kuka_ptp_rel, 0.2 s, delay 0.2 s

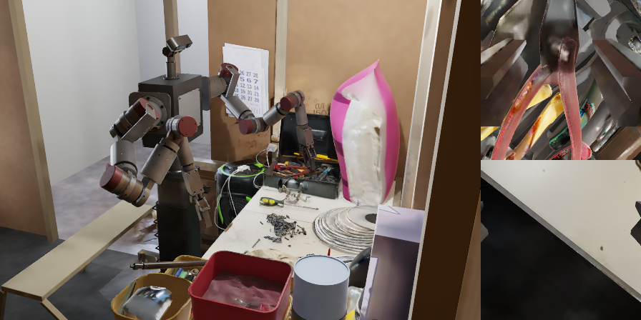R joints 135 -26 -88 -123 84 130 12, 310 -473 141, 29 -2 -96, 63 -75 20, 83. L joints 23 108 -91 -63 17 122 -64, 505 316 100, 19 11 -98, 67 -74 4, 41. Camera 902 -1736 881, -32 88 -34, 94 35 0

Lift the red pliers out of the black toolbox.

L: PTP_REL {A1 0.27, A2 -0.19, A3 0.41, A4 0.14, A5 -0.40, A6 -0.36, A7 -0.35}
L: GRIP(0.0)
